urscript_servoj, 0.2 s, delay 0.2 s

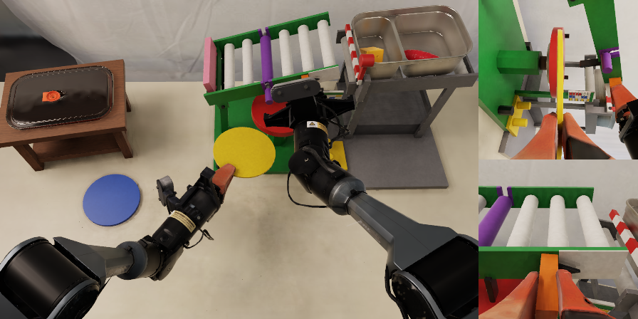R joints 30 108 -72 72 -34 -75, 514 -149 243, 96 -9 -26, -1 -95 31, 15. L joints -35 114 -40 -3 -62 -90, 387 10 147, 82 -57 -11, 9 -7 99, 4. Camera -2 -8 849, 51 -1 -86, -2 -100 0
servoj([0.5208, 1.8861, -1.2501, 1.2590, -0.5893, -1.3120]) # right
rq_move(218) # right
servoj([-0.6055, 1.9830, -0.7023, -0.0453, -1.0765, -1.5623]) # left
rq_move(246) # left

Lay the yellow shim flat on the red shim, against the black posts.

rq_move(255) # right
servoj([-0.6092, 1.9834, -0.7244, -0.0445, -1.1136, -1.5692]) # left
rq_move(255) # left
